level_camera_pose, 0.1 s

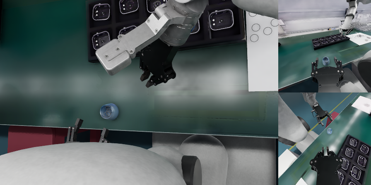R -221 579 65, -56 66 -49, -65 0 76, 12. L -384 618 -48, 27 25 93, 96 0 -28, 69. Camera 702, -39 92 6, 92 39 0
R445645266444566451435500576012 L404654238527525593596500472069

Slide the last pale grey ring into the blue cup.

done
